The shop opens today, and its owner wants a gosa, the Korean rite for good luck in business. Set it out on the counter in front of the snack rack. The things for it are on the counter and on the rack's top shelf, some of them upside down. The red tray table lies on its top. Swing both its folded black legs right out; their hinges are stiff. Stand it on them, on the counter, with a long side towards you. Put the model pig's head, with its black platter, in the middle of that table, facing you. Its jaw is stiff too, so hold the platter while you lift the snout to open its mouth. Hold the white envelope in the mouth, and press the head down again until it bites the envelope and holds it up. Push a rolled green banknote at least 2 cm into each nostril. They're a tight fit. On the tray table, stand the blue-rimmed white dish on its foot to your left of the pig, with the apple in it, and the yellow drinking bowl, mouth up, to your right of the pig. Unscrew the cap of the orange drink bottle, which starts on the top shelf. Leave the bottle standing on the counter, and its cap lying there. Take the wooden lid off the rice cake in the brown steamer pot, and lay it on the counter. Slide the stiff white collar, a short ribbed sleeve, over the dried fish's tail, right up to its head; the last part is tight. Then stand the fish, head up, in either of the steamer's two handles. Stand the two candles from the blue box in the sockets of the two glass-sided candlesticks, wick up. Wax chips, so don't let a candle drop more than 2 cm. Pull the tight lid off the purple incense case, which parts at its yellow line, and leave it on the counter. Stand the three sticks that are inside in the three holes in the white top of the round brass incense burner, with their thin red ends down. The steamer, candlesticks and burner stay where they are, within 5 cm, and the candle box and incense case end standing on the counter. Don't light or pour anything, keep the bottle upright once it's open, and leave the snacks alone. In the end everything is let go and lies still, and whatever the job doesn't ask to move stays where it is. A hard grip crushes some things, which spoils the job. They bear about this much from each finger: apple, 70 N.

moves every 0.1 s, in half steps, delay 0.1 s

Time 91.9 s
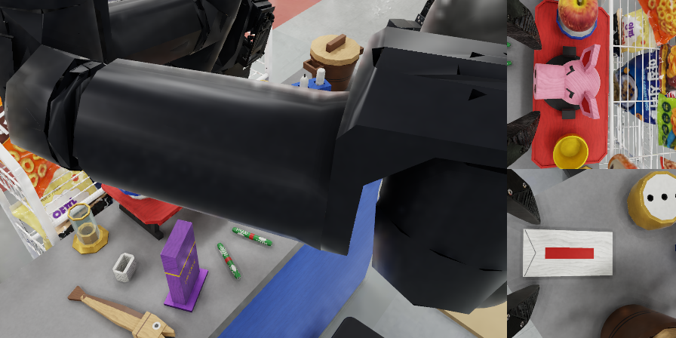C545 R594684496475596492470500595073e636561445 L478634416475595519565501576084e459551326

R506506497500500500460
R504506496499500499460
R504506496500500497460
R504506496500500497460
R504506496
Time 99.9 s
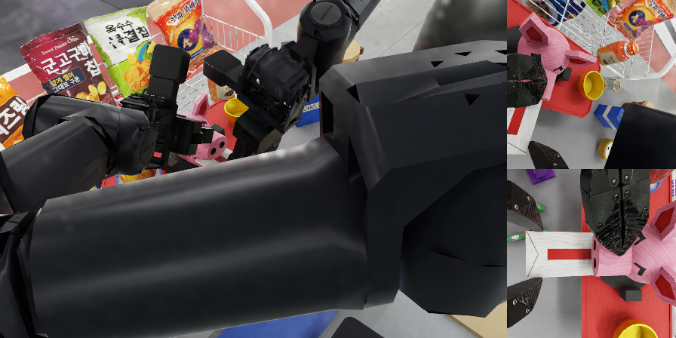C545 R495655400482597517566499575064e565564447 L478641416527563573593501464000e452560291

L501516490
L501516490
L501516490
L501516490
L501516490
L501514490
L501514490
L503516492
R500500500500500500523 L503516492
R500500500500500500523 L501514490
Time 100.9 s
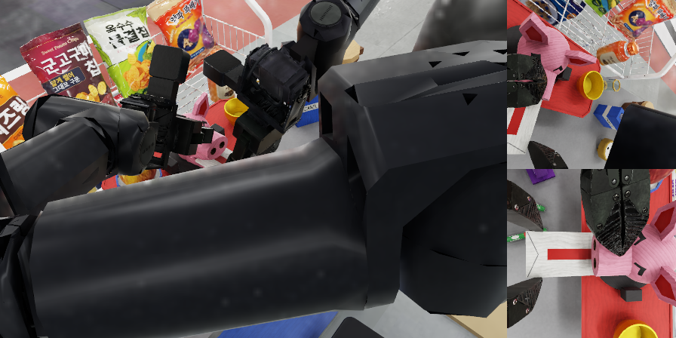C545 R495655400482597517566499575064e565564447 L478641416528563573593501464000e452561291

R501500501500500500520 L501514490
R503502500500498500510 L501516490
L503516492
R504502499 L503514492
L501514490
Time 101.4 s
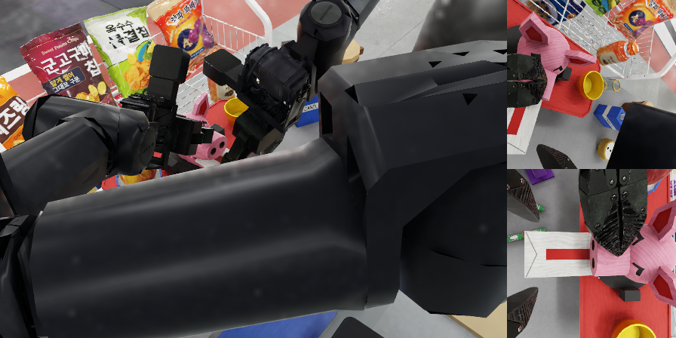C545 R495655400482597517566499575086e565564447 L478641416528563573593501464000e452561291

L501516490
R507468493 L503516492
R513436487 L503514492
R511470466500492503460 L501514490
R520522449500482503460 L501516490
R537566435499474499460e477516486 L503516492
R538578434499472499470e475522480 L501514490
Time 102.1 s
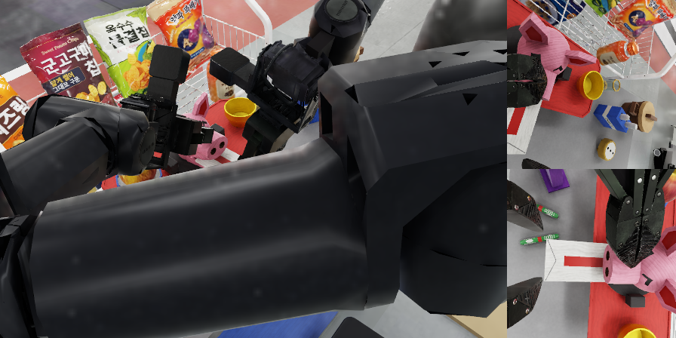C545 R499653393479597516559499580057e565563447 L478641416528563573593501464000e452561291

R540582438500474500484 L501514490
R540584438499474499492 L503516492
R528552463500486497500 L503516492
R510516490 L501514490
L501514490
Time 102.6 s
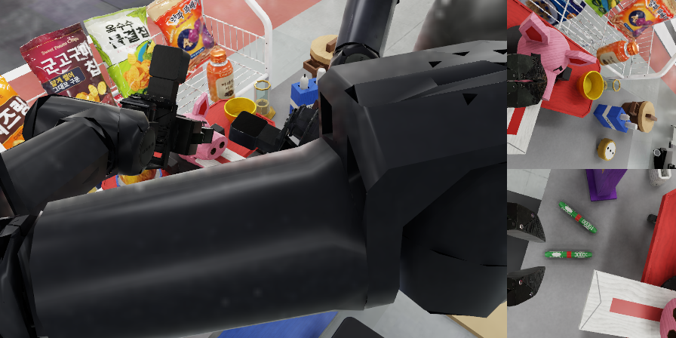C545 R507669380477597511543500590034e560570442 L478641416528563573593501464000e452561291

L503516492
L503516492
L501514490
L501514490
L501516490
L501516490
L503514492
L501514490
L501516490
L503516492
R494522503 L501514490
R489544506 L501514490
R493558510 L501516490
R494558508 L501516490
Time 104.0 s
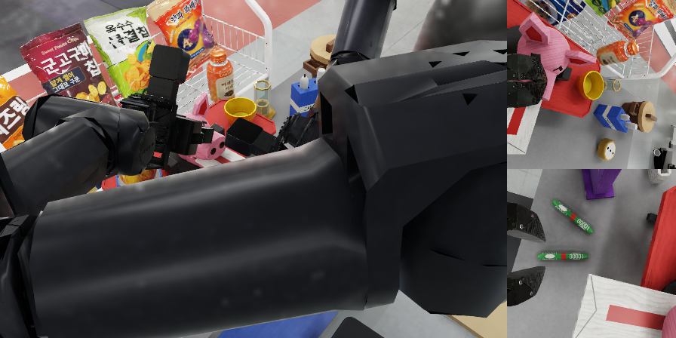C545 R504674381476596511543500590034e559572441 L478641416528563573593501464000e452561291

R499542507 L503514492
R500526506 L503514492
R500512503499498499465 L501516490
R503506500499498499465 L501516490
R500500500500500500475 L501514490
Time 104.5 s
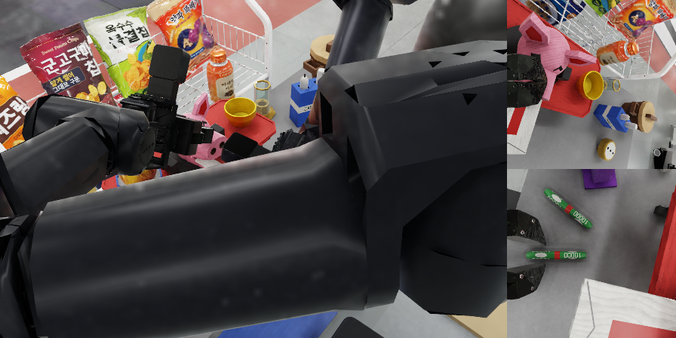C545 R503681381476597511543500590017e558575439 L478641416528563573593501464000e452561291

R500500500500500500491 L501514490
R501498499500500500491 L503516492
R503500500500500500491 L501516490
R503500500 L501514490
L501514490
L501516490
L501516490
L501514490
R501470501 L503514492
R500438500 L503516492
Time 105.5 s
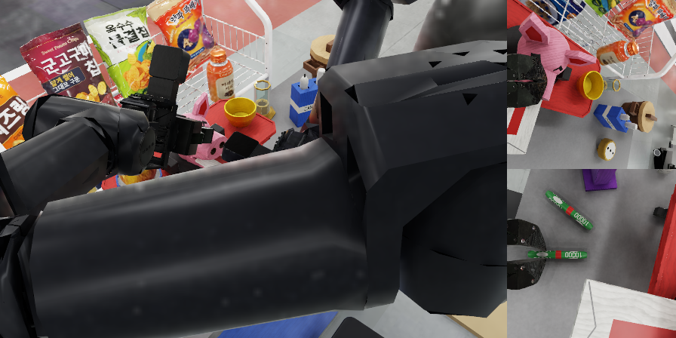C545 R504680381477597511543500590010e558574439 L478641416528563573593501464000e452561291

R492406497 L501516490
R493394496 L501514490
R492386497 L501514490
R493384499 L501516490
R491390517486502508491e558448541 L501516490
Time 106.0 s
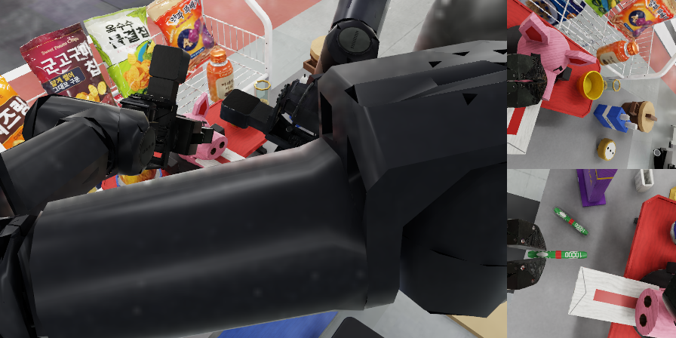C545 R504657382478597512544499590010e563564445 L478641416528563573593501464000e452561291

R491400534473506513491 L501514490
R496448561462512518491 L501514490
R496492569453514524491 L501516490
R504524581455516517491 L501516490
R501534578458514514491 L501514490
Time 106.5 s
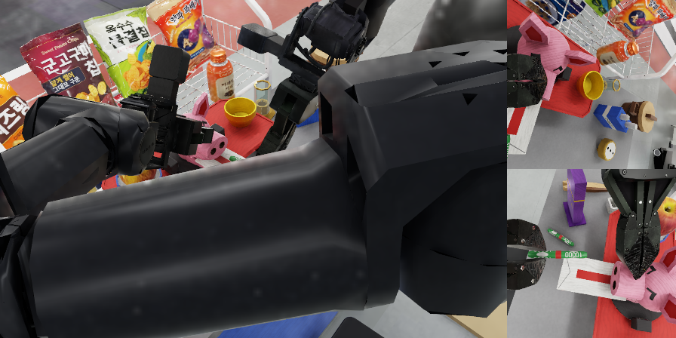C545 R503642393463591482547535581010e589556455 L478641416528563573593501464000e452561291

R487528564475510508491 L501514490
R477522548490506501491 L501516490
R482508518 L501516490
R493502507e501510499 L501514490
Re504510499 L501514490
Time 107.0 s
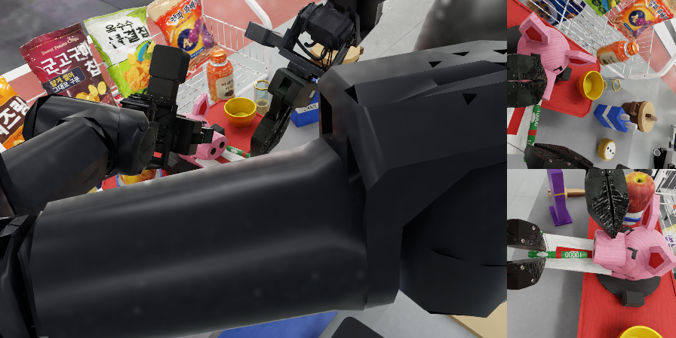C545 R500648404457585470549550571010e600557456 L478641416528563573593501464000e452561291

R497498503 L503516492
R497498503 L501516490
L501514490
L501514490
L501516490
L501516490
L501514490
L501514490
L501516490
L501516490
R499498501 L501514490
R494496503 L501514490
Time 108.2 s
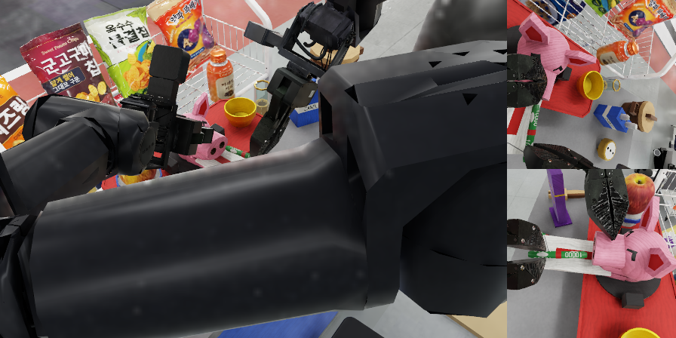C545 R500647404457585470549551571010e600558456 L478641416528563573593501464000e452561291

R490496507 L501516490
R487498507 L501516490
R484500510 L501514490
R482498510 L501514490
R479498513 L501516490
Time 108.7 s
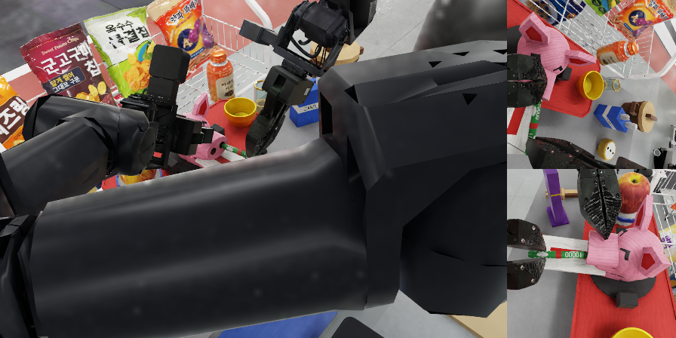C545 R498647405457585469549551571010e598558456 L478641416528563573593501464000e452561291

R473498518 L501516490
R473500518 L501514490
R475500517 L501514490
R480498514 L501516490
R484498513 L501516490
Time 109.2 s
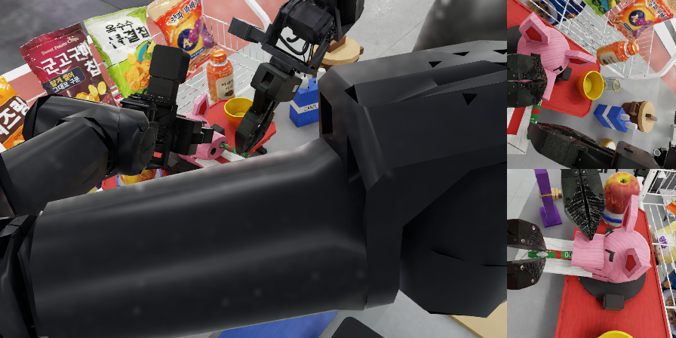C545 R493648408457585469549551571010e594558456 L478641416528563573593501464000e452561291

R489498508 L501514490
R493498507 L501514490
R494498506 L503516492
R494498506 L501516490
R494498506 L501514490
R494498506 L501514490
R494498506 L501516490
R494498506 L501516490
R494498506 L501514490
R494498506 L501514490
R494498506 L503516492
R494498506 L501516490
R494498506 L501514490
R497498503 L501486490
R500500500500500500490 L501456490
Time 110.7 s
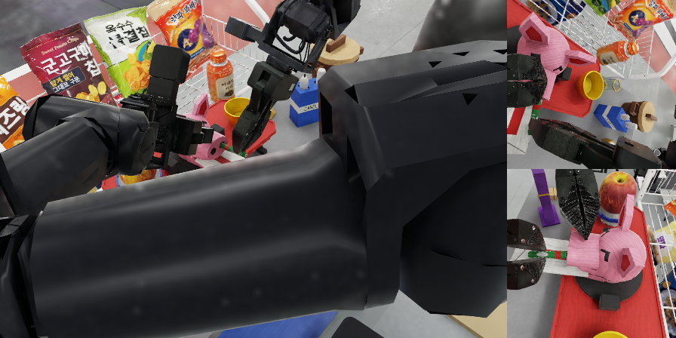C545 R491648409457585469549551571010e593557456 L478641415528564572593500464000e452560290

R500500500500498500517 L497440469500496500534
R500500500500498500517 L493432450501494501534
R517466511500500500514 L517486421496482501528
R535432521500500500506 L544524414494470500511e519524419
R507442521513478513476 L571556398490470496500e524540425
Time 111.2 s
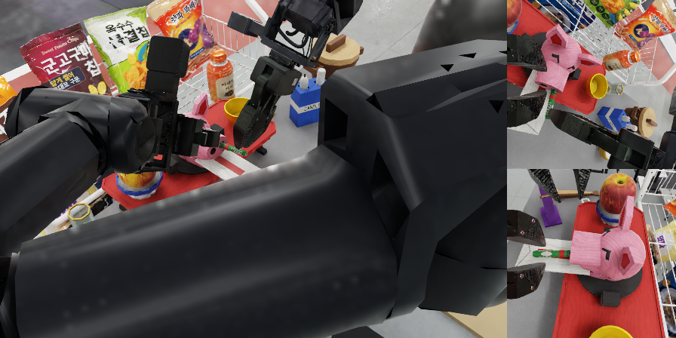C545 R494644411458585469550550571025e594556456 L479634401518567572597501475031e453556277

R476470510527456524474 L570554403490470496500
R467484507528452526483 L562558404489466494500
R466484508528452526500 L557566404487462496500
R466484508531450526500 L544582403484456496500
R466482506530450527500e482502499 L536590405484452493500e531562475
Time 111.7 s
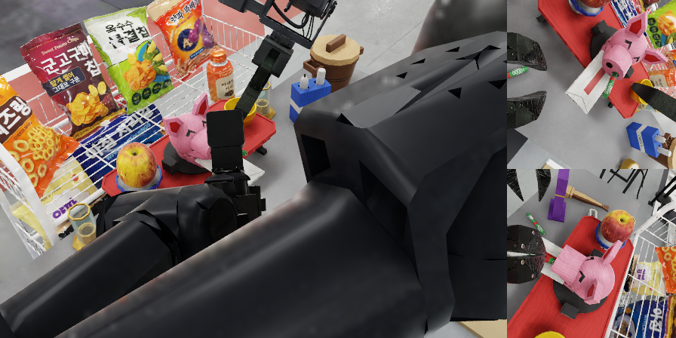C545 R488636415451582471507537593000e593551456 L491651377494574567600500509033e459566264

R466484506528452526500e487506499 L520600410482448493500e533572487
R469486503528452526500 L512604415480444494500
R469486500528450526500 L510562453489468497500
R469486500528450526500 L516522484496494496500
R486496497516472513500 L499496504
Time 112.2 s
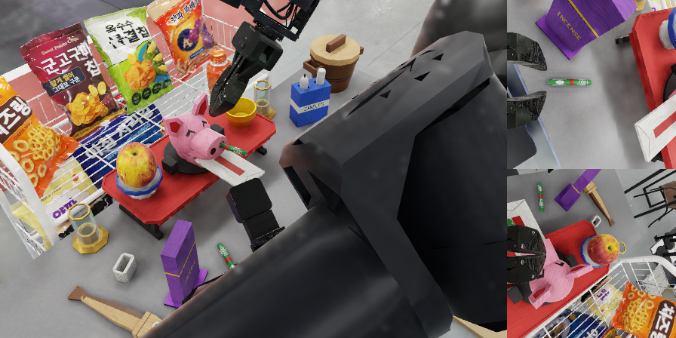C545 R478632418444577470458505591000e590550456 L494671358474582550589501546033e465580262

R501502493504494501500 L497496506
R504504496 L494496506
R503502494 L496494507
R504502496 L496496504
R504504496
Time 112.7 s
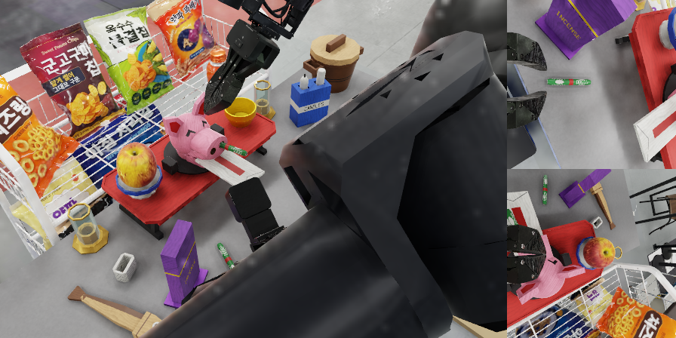C545 R477631417444577469452499587000e590550456 L494671359474582550589500546033e465580262

R503504497
hold
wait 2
L494516511
L490534524
L487544527
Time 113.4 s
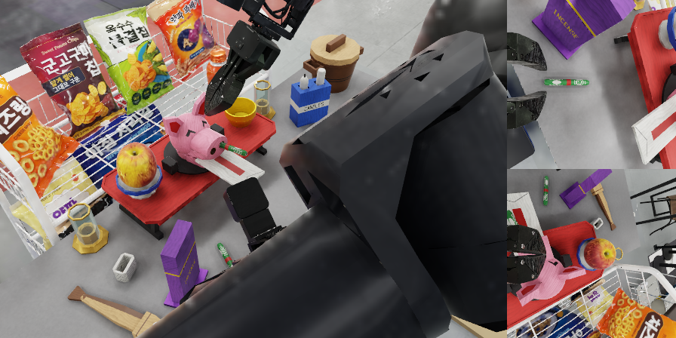C545 R478632417444577469451499587000e590550456 L493672360473582551589500546033e465580263

L489544525
L491532517
L497520511
L501512504500500500467
L503506500500500500467
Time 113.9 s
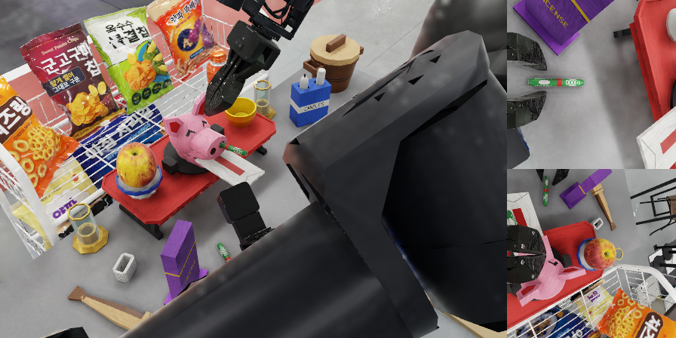C545 R478632417444577469451499587000e590550456 L490680365473582551589500546028e465584269

L504504499500500500477
L504502499499500499491
L503502497499500499491
L503502497500500500491
L503502497
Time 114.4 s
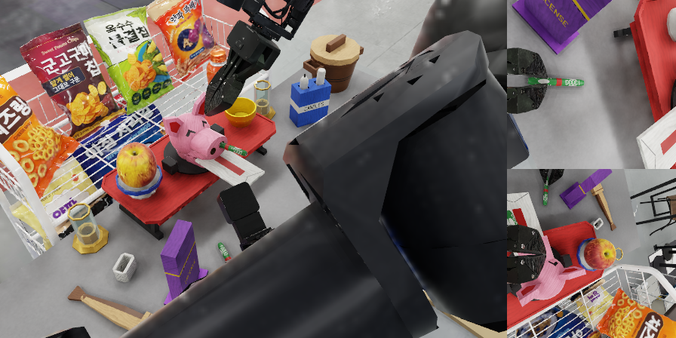C545 R478632417444577469451499587000e589550456 L490680366473582551589500546010e465585269

L503502497
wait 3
R500514500499474499500 L501474501500500497491
R500528500499448499500 L501444504
R497542511501466501500 L496414527507494493491
R499550510501488501500 L498404544514490486491
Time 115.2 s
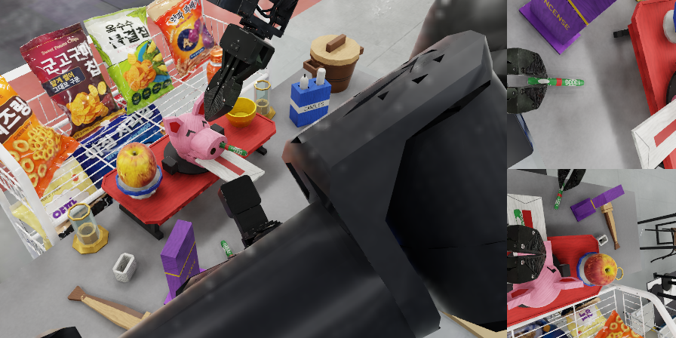C545 R477635416452577457433500574000e586551455 L492674365476583550588498547010e464582267

R503538500 L498400555516488482491
R500520500 L500400559516488479491
R499510501 L501406575521484473491e497492500
R499510501 L504416583524480468491e500506506
R501514501 L508444588524478462491
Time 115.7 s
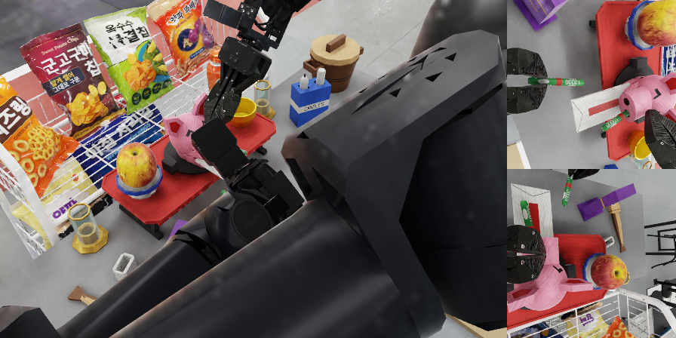C545 R477641417454576455430500572000e584554455 L494652379487580558578472556010e462578267

R503516500 L513464592526478460491
R504516501 L491486568514486477491
R504516501 L474496545506498494491
R506516503 L474494528
R507516501 L483490514
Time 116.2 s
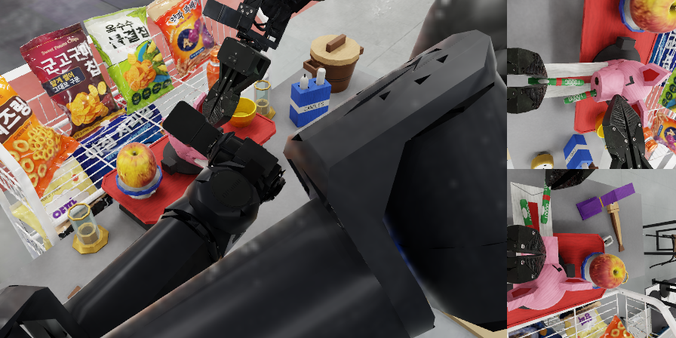C545 R477641417453576455430499572000e584554455 L494647395497574567563449559010e462581272

R507516501 L497492506
R507516501 L497492506
R507516501 L494492506
R507516501 L494492506
R507516501 L496494504
R507516501 L499496501
R507516501
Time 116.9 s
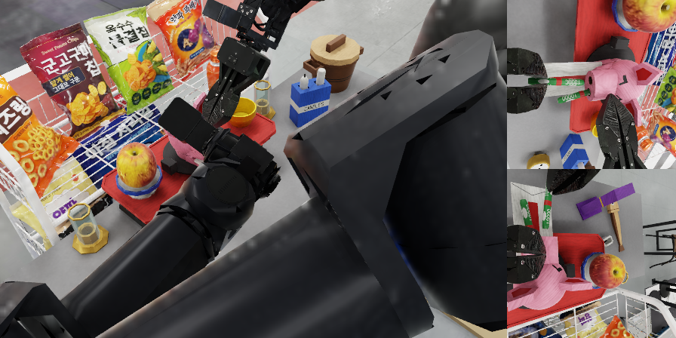C545 R477641417453576455430499572000e584554455 L493646396497573568563449558010e461581273

R507516501
R507516501
R507516501
R507516501
R507516501 L493500504497498500491
R507516501 L486502506496496499491
R507516501 L487502510
R507516501 L491502508
R507516501 L490502513
R507516501 L487502516
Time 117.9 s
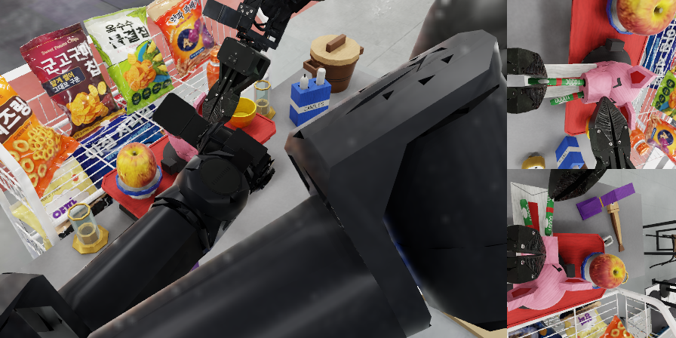C545 R477641417453576455430499572000e584554455 L490646397496575567562450560010e461581275

R507516501 L484502518
R507516501 L486502520
R507516501 L482500521
R507516501 L482500521
R507516501 L483500517
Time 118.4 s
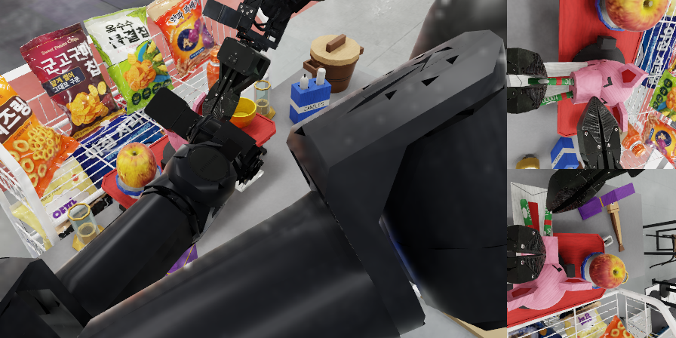C545 R477641417453576455430499572000e584554455 L487646402496575566562450560010e460581278

R507516501 L486500514
R507516501 L491500508
R507516501 L493498507
R508516500 L493498504
R508516500 L493498504
R508516500 L494498506
R508516500 L494498506
R508516500 L493498504
R508516500 L493498504
R508516500 L493498504
R508516500 L493498504
R508516500 L493498504
R508516500 L493498504
R508516500 L493498504
R508488500 L497498503
R508460500 L501500501
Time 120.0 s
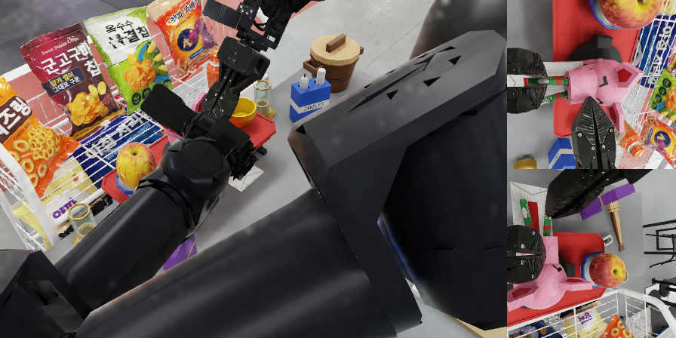C545 R477641417453576455430499572000e585554455 L485647403496575566562450560010e459580279

R517436514 L503500500500500500517
R524424533503500500500 L504502499499502499517
R545456565513500490540 L506472472499502499514
R559484585521498482540 L506440446500500500506
R569506598526500477533 L504456462
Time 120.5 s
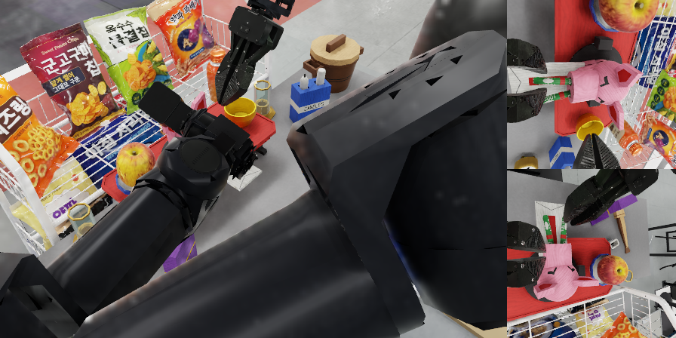C545 R486631426460582460430500571016e591546456 L485643400496575566562450560024e459579277

R568508599527498476515e520488500 L503488489
R569510598527498476505e517492500 L503502497
R565508593524500479500 L503502497
R569510595526500477500 L503504497
R570510599527500476500 L503504497
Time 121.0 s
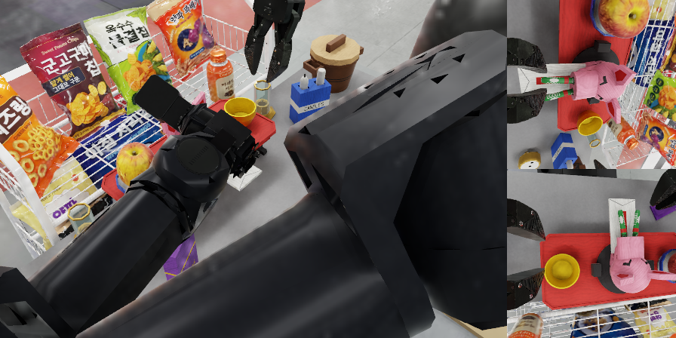C545 R505634451481596481428500570039e595542456 L485639397496574567562450560025e459576273

R570510599527500476500 L503502497
R570510599527500476500 L503502497
R570510596526498475500 L503502497
R570510596526498475500e499504501
R572512598527500476500e499508501
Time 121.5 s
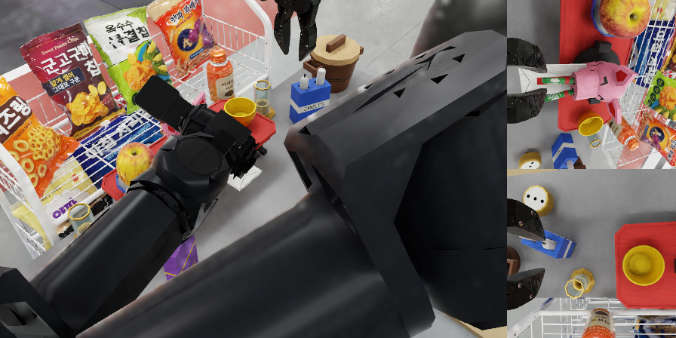C545 R523637477504600505427499568039e595538456 L486639397496575566562450560025e459576273

R573516594526500475500
R575514595526500475500
R572510598526498475500
R575512598526500475500
R572512598526500475500
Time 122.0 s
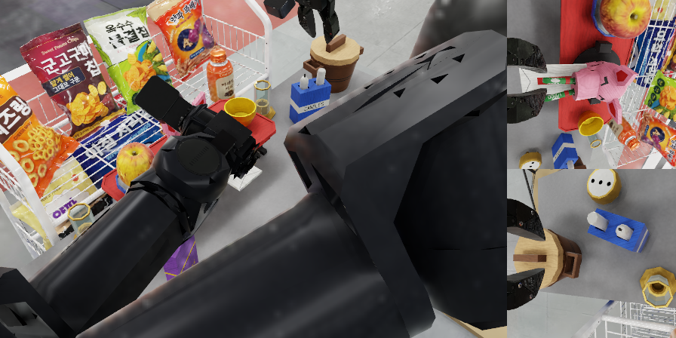C545 R542641503526592529426500567039e592539456 L486639397496575566562450560025e459576273

R544508555516500484500
R516504516504500496500e504512501
Re510508501
hold
hold
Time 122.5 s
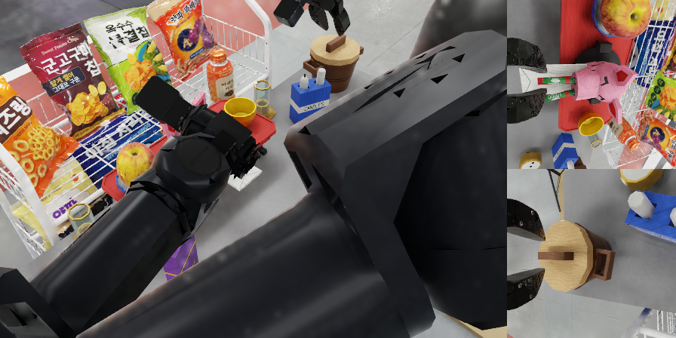C545 R550642512534586537426500567039e591542456 L486639397496575566562450560025e459576272

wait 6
R501516507
R504532513
R514544517
R518548518
R517536514
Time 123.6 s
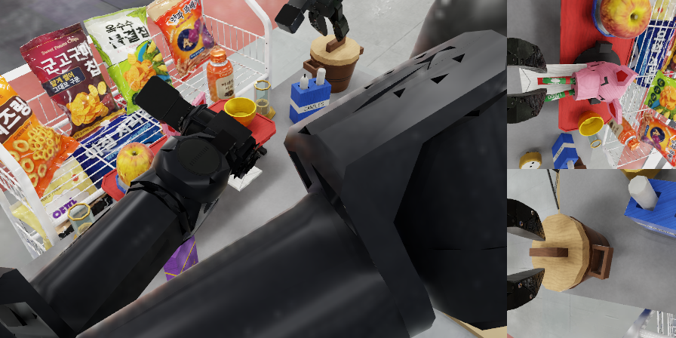C545 R551648515533587537426500567039e590545456 L486639397496575566562450560025e459576272

R510522507
R501508504500502500460
R500504500500502500460
R500502500500500500470
R500500500500500500487
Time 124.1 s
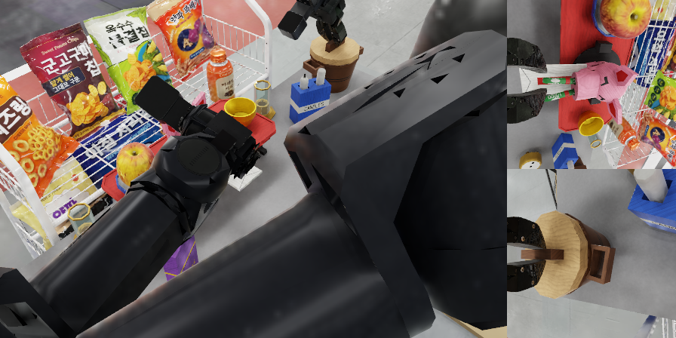C545 R553652517534587537426500568014e589547456 L486639397496575566562450560025e459576272

R500500500500500500487
R500500500500500500487
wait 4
R500484500
R500468500
R520450486
R544442470500502500490
R571456446500506500490
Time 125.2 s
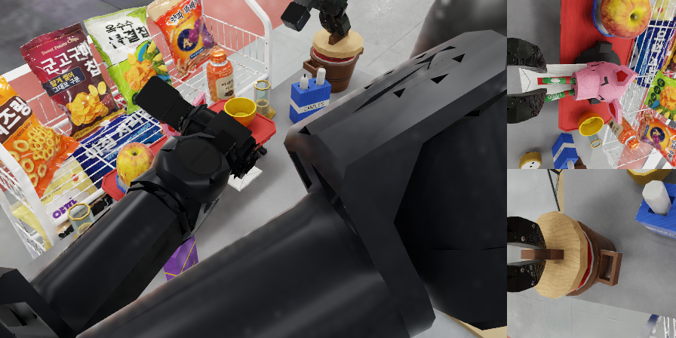C545 R556645515534587537427500568014e595544456 L486639397496575566562450560025e459576272

R588470432500506500490
R599498421497506500490
R596516424499508501490
R578560439497508500490
R557596458497508500490e513546499
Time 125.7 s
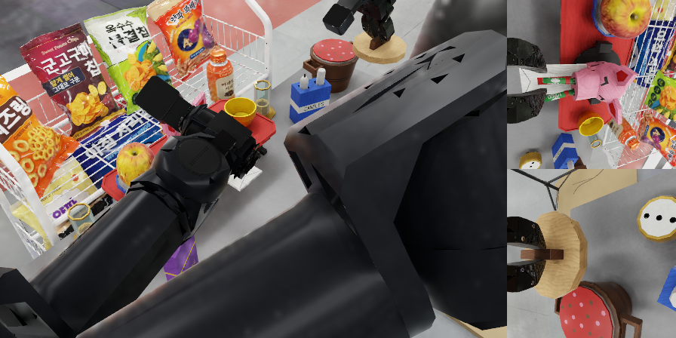C545 R578643499536587535431499573014e617542454 L486639397496575566562450560025e459576272

R544614476497510497490
R534620486499510499490
R518598496
R514580494
R506548500
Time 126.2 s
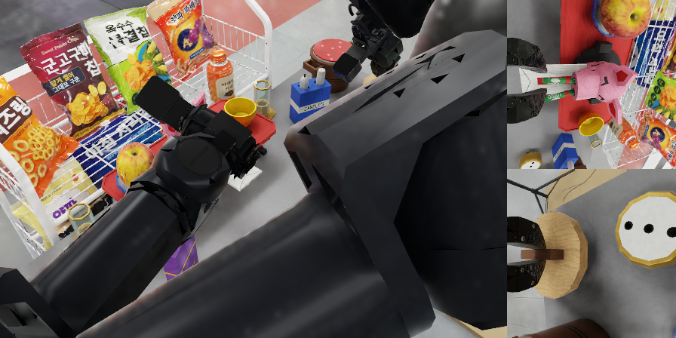C545 R586670494537587532435500576014e613553455 L486639397496575566562450560025e459576272

R503526500
R499514501
R500512500
R500508500499502499527
R500502500499502499527
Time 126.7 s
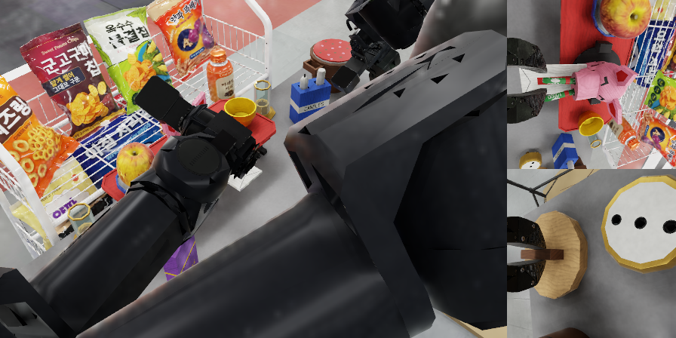C545 R587676494538587532436500577015e609557455 L486639397496575566562450560025e459576272

R499500501500500500523
R500500500500500500510
hold
hold
hold
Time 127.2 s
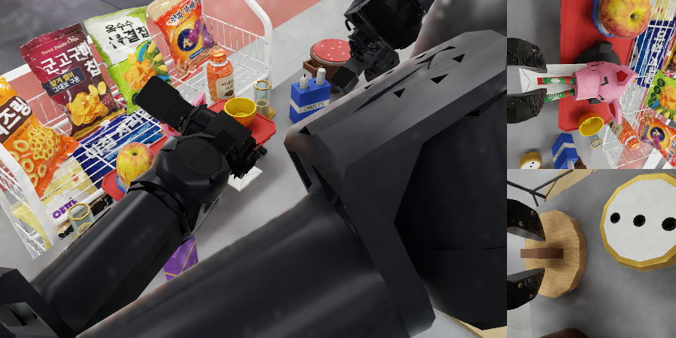C545 R586676494538587531436500577039e609557455 L486639397496575566562450560025e460575271

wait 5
R492478491 L483498460508518514525
R482456484 L468494419520536528525
R475448483 L449500395521538533519
R476448482 L455498395521538533507
R486470489 L455500395520536534500
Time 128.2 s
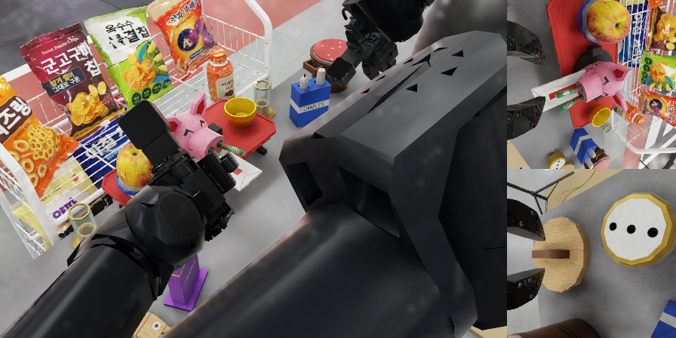C545 R583668491539587531436501577039e609554455 L480637382502563578584457533048e465565253

R494490497 L461502395518538533500
R504500499 L458504395518538533500
L454506394518536533500
L458526395520536531500
L459544397520536531500
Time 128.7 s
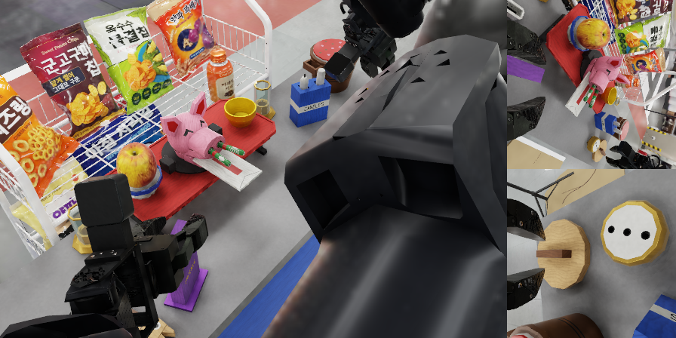C545 R581665490538587531436500577039e610552455 L471635357516547587598484491049e477552236

L470584419510526521500
L480610449504516513500
L497620477503510506500
L503624489
L507576496
